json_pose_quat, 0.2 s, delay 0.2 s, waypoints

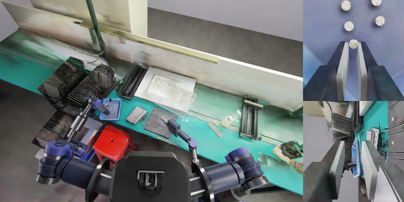R 460 -88 123, 71 69 -17, -8 -16 -98, 16. L 559 393 29, 20 -17 -97, -65 -76 0, 9. Camera -119 6 1272, 54 0 -84, 3 -100 2
{"right": {"position": [0.460, -0.088, 0.123], "rotation": [0.586, -0.713, 0.274, -0.270], "gripper": 0.016}, "left": {"position": [0.559, 0.393, 0.029], "rotation": [0.046, 0.931, -0.341, 0.123], "gripper": 0.009}}

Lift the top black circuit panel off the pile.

{"right": {"position": [0.458, -0.083, 0.123], "rotation": [0.587, -0.713, 0.275, -0.266], "gripper": 0.015}, "left": {"position": [0.559, 0.392, 0.027], "rotation": [0.046, 0.928, -0.347, 0.127], "gripper": 0.024}}
